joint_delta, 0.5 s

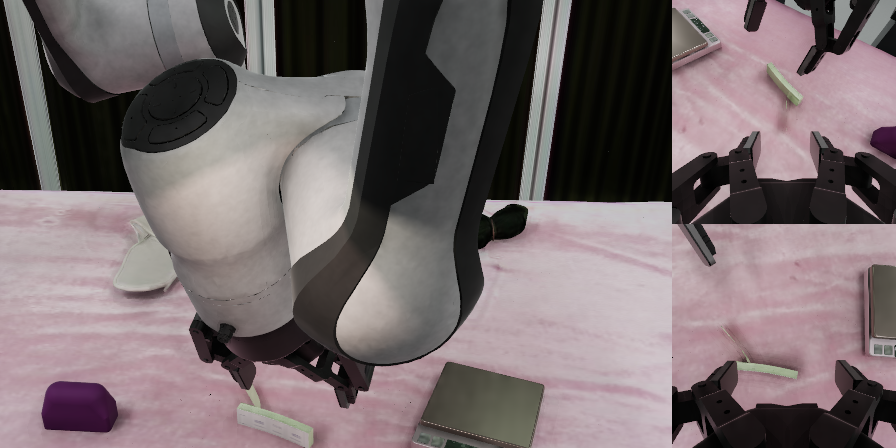R joints 55 13 -16 -145 -67 162 69, 373 43 63, 41 -10 -91, -18 -98 3, 85. L joints -11 36 6 -103 -22 100 106, 482 120 79, -60 -25 -76, -53 84 14, 45. Camera -133 -56 485, 88 11 -46, 13 -99 0

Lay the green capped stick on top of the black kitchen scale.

R547512514519488441618500 L500500500500500500500501
